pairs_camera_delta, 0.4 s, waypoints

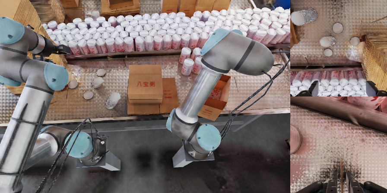R 508 -241 1253, -2 35 94, 94 -32 14, 20. L -400 -197 788, -2 -3 100, -100 5 -2, 88. Camera 1020, -2 -47 -88

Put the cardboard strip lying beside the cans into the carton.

R: position x=+0 y=+0 z=+0 grip=-20 | L: grip=+1
